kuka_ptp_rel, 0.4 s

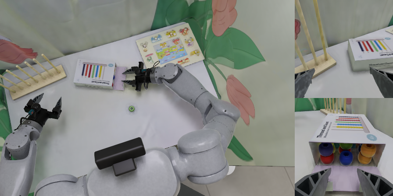R joints -69 -53 43 -67 29 -10 41, 447 -67 43, 38 84 -40, 91 -41 1, 35. L joints 119 -38 -95 -110 -40 13 -18, 415 257 147, 77 -45 -46, -50 -87 0, 78. Camera 25 -47 1195, 24 -8 -97, -31 -95 0

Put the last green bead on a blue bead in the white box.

R: PTP_REL {A1 -15.26, A2 12.14, A3 0.58, A4 -19.46, A5 -0.28, A6 -2.42, A7 -8.54}
R: GRIP(42.2)
